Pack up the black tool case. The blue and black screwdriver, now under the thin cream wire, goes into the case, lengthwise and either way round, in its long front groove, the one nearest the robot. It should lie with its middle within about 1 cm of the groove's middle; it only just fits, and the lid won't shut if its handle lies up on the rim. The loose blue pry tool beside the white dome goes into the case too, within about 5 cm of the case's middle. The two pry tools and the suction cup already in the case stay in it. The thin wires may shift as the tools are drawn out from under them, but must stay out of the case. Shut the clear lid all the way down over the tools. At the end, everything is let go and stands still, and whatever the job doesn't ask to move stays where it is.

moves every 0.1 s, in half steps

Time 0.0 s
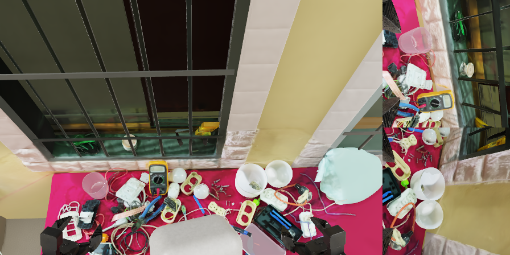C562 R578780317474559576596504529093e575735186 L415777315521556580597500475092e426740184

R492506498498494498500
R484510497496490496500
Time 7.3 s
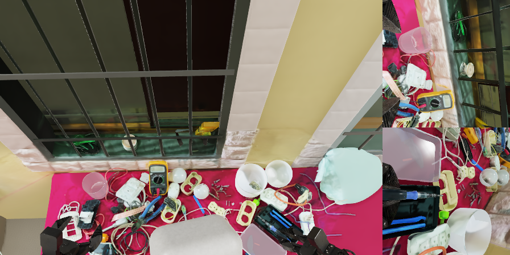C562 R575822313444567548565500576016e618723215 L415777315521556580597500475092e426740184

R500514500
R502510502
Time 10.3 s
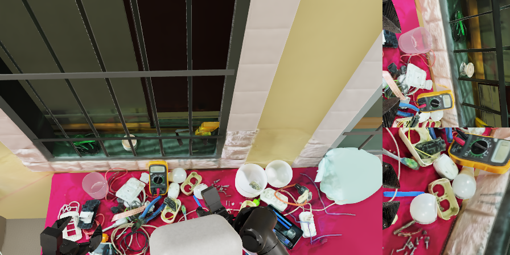C562 R506819337471581551588501548018e580769251 L415777315521556580597500475092e426740184

R500502502
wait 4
R496510504
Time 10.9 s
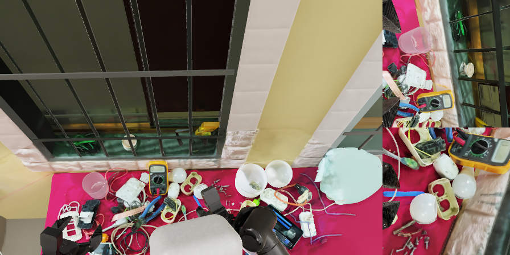C562 R506820338471581551588501548018e580769252 L415777315521556580597500475092e426740184

R494522508
R491542513502500498500
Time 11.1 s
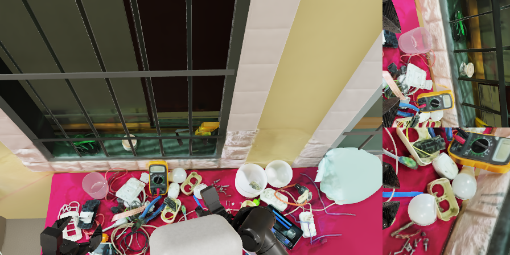C562 R505822339472580552588500547018e580769252 L415777315521556580597500475092e426740184

R487554517
R488550509
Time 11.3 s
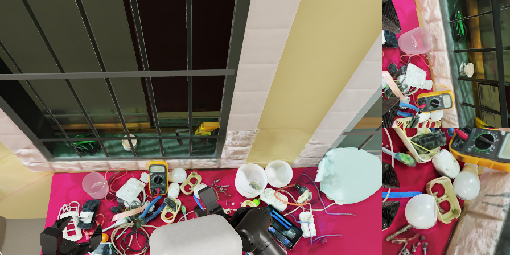C562 R504828341472580552588500547018e580769253 L415777315521556580597500475092e426740184

R492536506
R496520504
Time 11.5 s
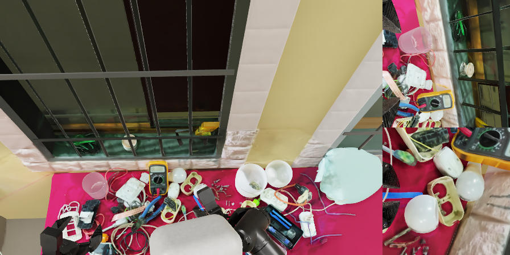C562 R503831341472581552588500548018e580769254 L415777315521556580597500475092e426740184

R498512502
R498504502
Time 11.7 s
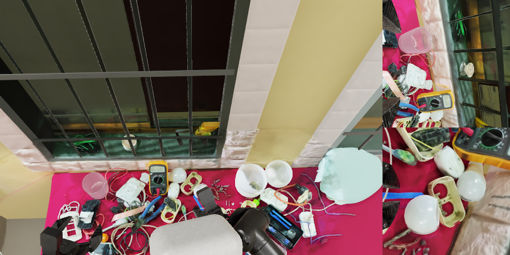C562 R503831341472581552588500548018e580769254 L415777315521556580597500475092e426740184

hold
hold
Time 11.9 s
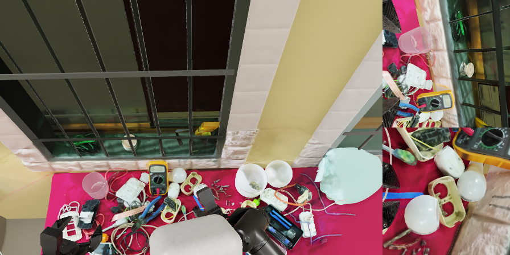C562 R503832341472581552588500548018e580769254 L415777315521556580597500475092e426740184

hold
R500502500
R500504500
R500506500
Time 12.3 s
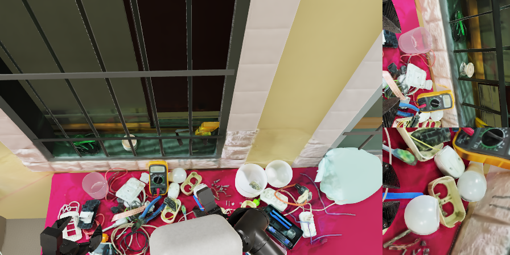C562 R503832341472581552588500548018e580769254 L415777315521556580597500475092e426740184

R502506500
R502506500
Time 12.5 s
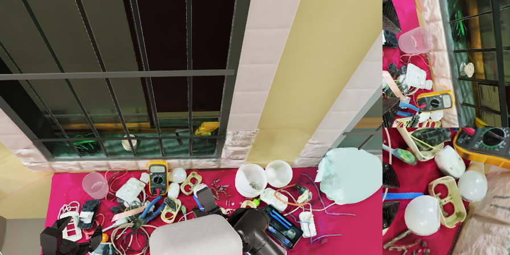C562 R503833341472581552588500548018e580769254 L415777315521556580597500475092e426740184

R502506500
R500508498
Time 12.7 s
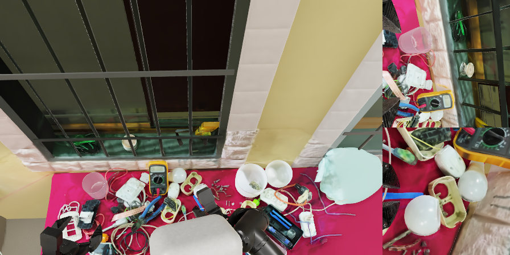C562 R503833342472580552588500548018e580769254 L415777315521556580597500475092e426740184

R502508498
R500500500
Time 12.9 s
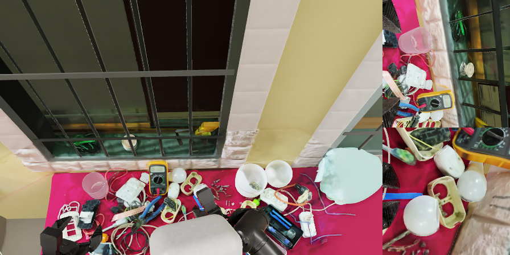C562 R503833342472580553588500548018e580769254 L415777315521556580597500475092e426740184

hold
hold
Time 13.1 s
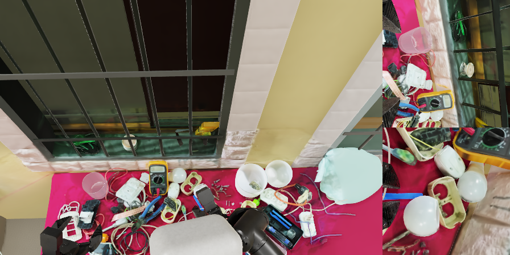C562 R503833342472580552588499548018e579769255 L415777315521556580597500475092e426740184

hold
hold
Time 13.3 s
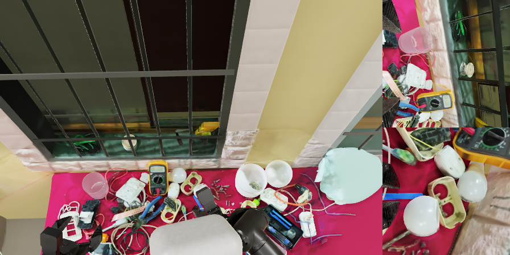C562 R503833342472581552588500548018e579769255 L415777315521556580597500475092e426740184

R500500500500500502482
R500500500502500502482
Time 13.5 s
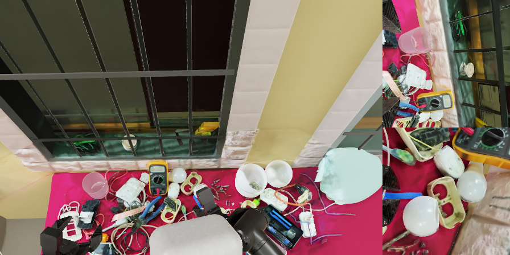C562 R503833342471580553588500548010e580769255 L415777315521556580597500475092e426740184

R502502500500500500489
R500502498500500498493
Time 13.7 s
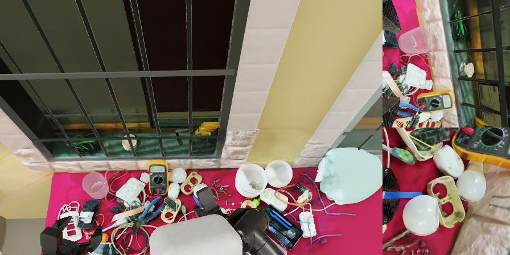C562 R503833342472580553588500548008e580769255 L415777315521556580597500475092e426740184

R500502498500500500493
R500502498500500500493
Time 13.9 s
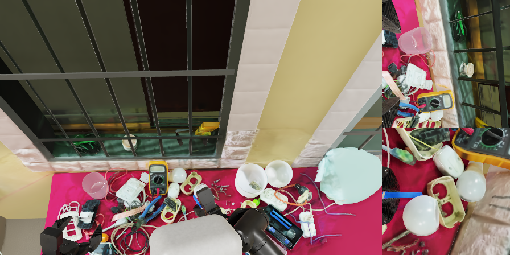C562 R503833342472580553588500548008e580769255 L415777315521556580597500475092e426740184

R500500498500492500493
R500500498500486500493
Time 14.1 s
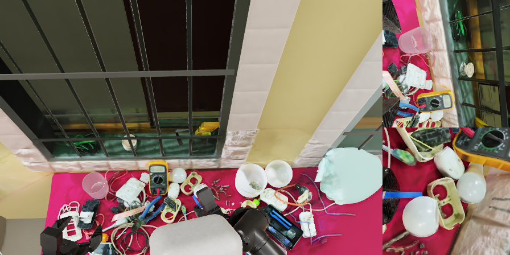C562 R502833342470580552586500550008e581768256 L415777315521556580597500475092e426740184

R500498500500474500493
R500496502500466498493
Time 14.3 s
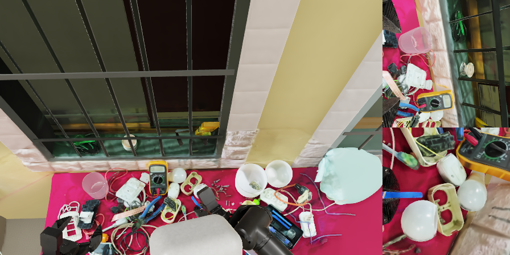C562 R502832341464580548581501559008e585766259 L415777315521556580597500475092e426740184

R502492504502464498493
R502488506502464498493
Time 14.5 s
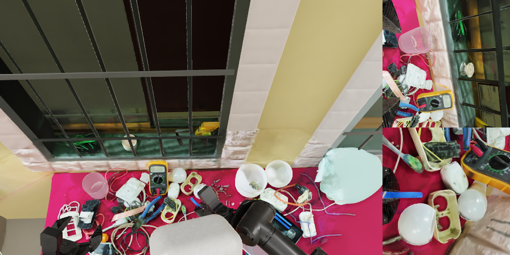C562 R502832341458581542572501569008e590763264 L415777315521556580597500475092e426740184

R502486508504464500493
R501482512504464500493
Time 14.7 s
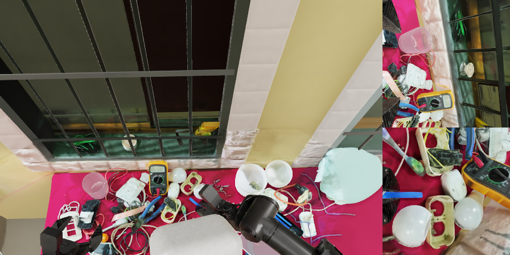C562 R502831341453580537562501578008e594759269 L415777315521556580597500475092e426740184

R502480508502462498493
R501472510504462500493
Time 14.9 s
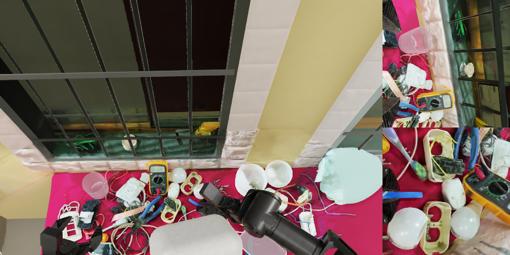C562 R502829341448580530551501586008e598755274 L415777315521556580597500475092e426740184

R503454516504484500493
R507438516502506498493
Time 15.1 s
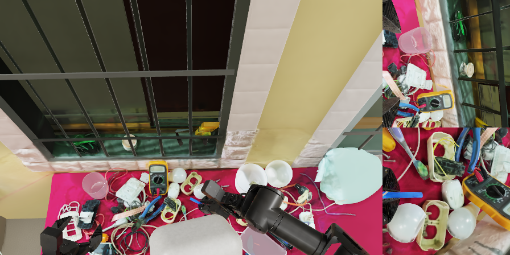C562 R504827342448581528547500588008e599752276 L415777315521556580597500475092e426740184

R495432514502512502493
R493444514502512504493e485518489
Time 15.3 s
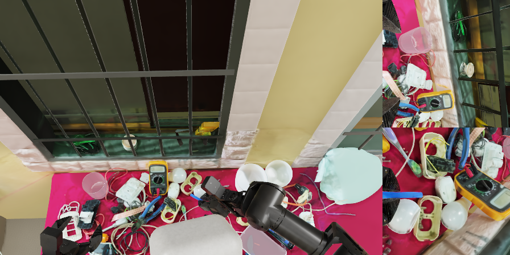C562 R504820343450581530551499586008e599753277 L415777315521556580597500475092e426740184

R494470506502506504493e487516489
R492484504
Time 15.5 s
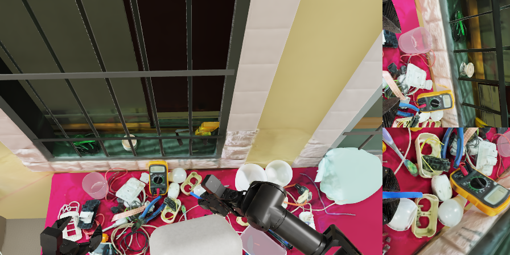C562 R503817344450580532554500584008e598754275 L415777315521556580597500475092e426740184

R496496500
R496496502
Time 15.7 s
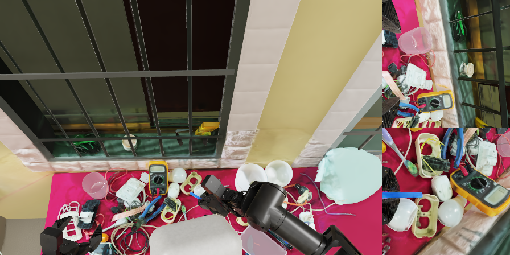C562 R503817343450580532554500584008e598754275 L415777315521556580597500475092e426740184

R496494502
R498496502
